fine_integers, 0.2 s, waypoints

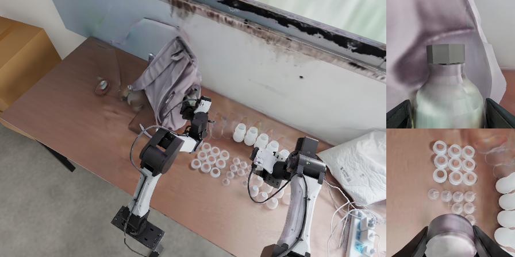R 353 -78 255, 11 62 -78, 98 7 19, 35. L 559 310 147, 73 68 -4, 58 -65 -49, 64. Camera -56 -54 1078, 45 26 -85, 50 -87 0
35277,-7844,25499,-17603,-20161,-8123,3486,55894,30985,14723,-18027,-2137,-14122,6424

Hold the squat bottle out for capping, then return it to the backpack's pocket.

35331,-7868,25525,-17608,-20117,-8138,0,55958,30942,14888,-18084,-2305,-14377,6529
